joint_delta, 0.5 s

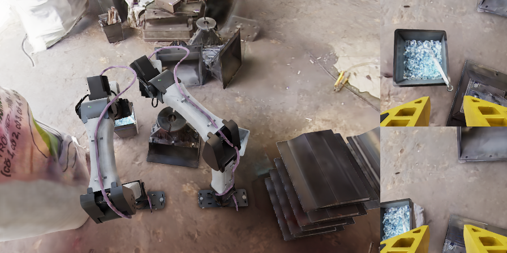R joints 42 100 105 -55 17 32, 368 97 284, 66 20 -73, 13 -98 -15, 31. L joints 12 66 75 -63 6 -4, 281 214 265, 59 2 -81, 21 -97 13, 31. Camera -193 -42 921, 51 0 -86, -2 -100 -1

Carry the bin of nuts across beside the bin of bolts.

R576632517559511507500 L676601468552576657501
